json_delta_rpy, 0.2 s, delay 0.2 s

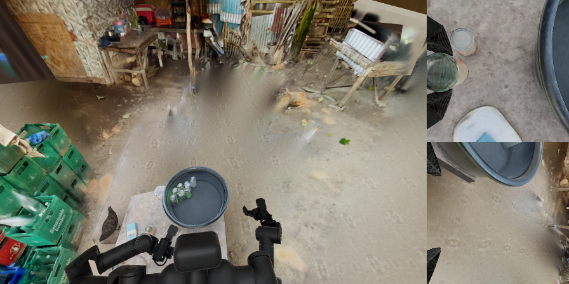R 481 -339 198, 78 21 -59, 26 -97 0, 95. L 224 186 172, 18 -8 -98, -45 -89 -1, 49. Camera -64 -55 1442, 68 -4 -73, -8 -100 -1

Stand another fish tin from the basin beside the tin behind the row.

{"left": {"position": {"x": -6.4, "y": 20.3, "z": -35.2}, "rotation": {"roll": 0.4, "pitch": -0.2, "yaw": -0.7}, "grip": 0.07}}
